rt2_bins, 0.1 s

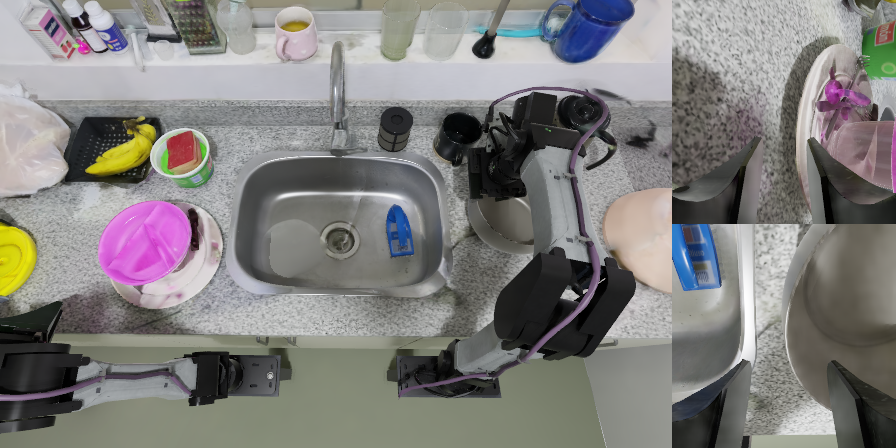R 356 -312 313, 33 -3 -94, 2 -100 4, 50. L 121 595 245, 91 17 -39, 42 -47 77, 28. Camera 3 -2 978, 40 1 -92, 1 -100 -1

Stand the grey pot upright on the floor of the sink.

0 128 127 125 128 130 129 108 128 128 128 128 128 128 169
